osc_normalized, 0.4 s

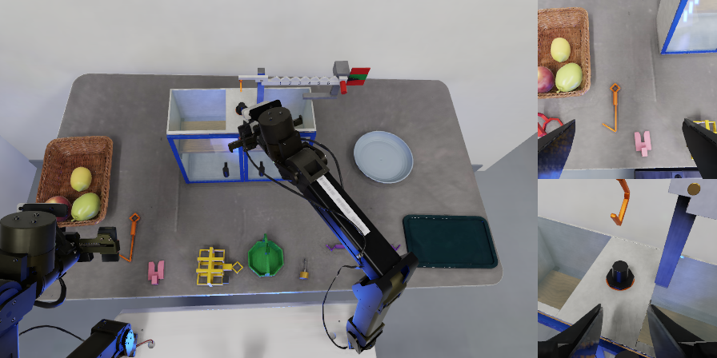R 468 -30 326, 79 33 -51, 39 -92 1, 36. L 196 287 363, 61 0 -80, 0 -100 0, 85. Camera 7 -18 1002, 42 -6 -91, -3 -100 5

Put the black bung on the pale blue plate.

[0.050, 0.043, -0.003, 0.005, -0.006, -0.003, 0.16, 0.000, 0.000, 0.000, 0.000, 0.000, 0.000, -1.00]
